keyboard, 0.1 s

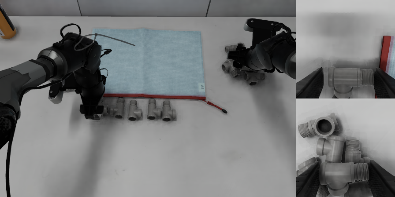R 282 660 458, 10 87 48, 98 0 -19, 54. L -137 678 330, -1 100 -6, 1 6 100, 60. Camera 703, 0 89 46, 100 0 0

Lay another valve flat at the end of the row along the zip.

R> a4 r12 s6 k1 q1 l1 x41 L> a4 r13 w4 i1 e4 x1
